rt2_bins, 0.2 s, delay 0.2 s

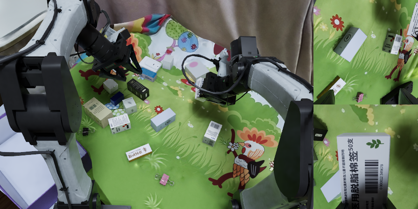R 342 -112 134, 37 43 -82, -1 -88 -47, 26. L 341 106 221, 2 -60 -80, -9 -80 59, 57. Camera -118 17 698, 60 2 -80, 4 -100 0

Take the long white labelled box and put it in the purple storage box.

0 123 144 128 137 128 134 192 130 120 123 123 131 126 119
